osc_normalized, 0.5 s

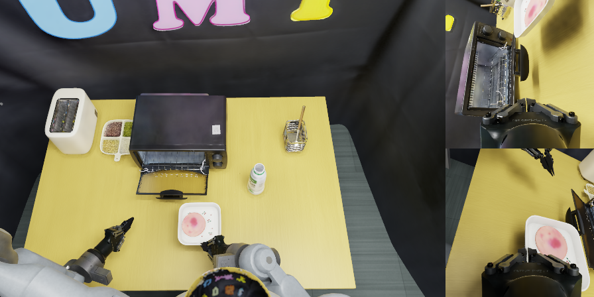R 250 83 112, 32 57 -76, 92 1 40, 4. L 338 325 115, 78 -43 -46, -51 0 -86, 3. Camera 14 -1 1319, 44 1 -90, -1 -100 -1

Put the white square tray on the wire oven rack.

[0.013, 0.006, 0.080, 0.000, -0.001, -0.001, 1.00, 0.000, 0.000, 0.000, 0.000, 0.000, 0.000, 0.93]
